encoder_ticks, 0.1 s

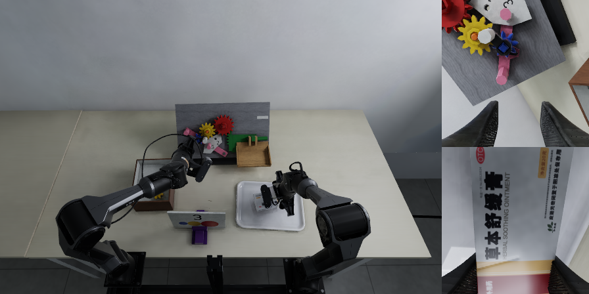R joints 22 92 -40 0 33 -89, 263 -239 57, 18 4 -98, 96 23 18, 57. L joints -49 88 -60 55 45 37, 350 117 224, 76 4 -65, -59 46 -66, 39. Camera -168 -41 1030, 56 3 -83, 4 -100 -1
2297,3094,1597,2049,2427,1038,57,1486,3048,1368,2672,2559,2465,39

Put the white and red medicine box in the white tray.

2297,3102,1607,2056,2421,1035,52,1486,3048,1368,2672,2559,2465,39
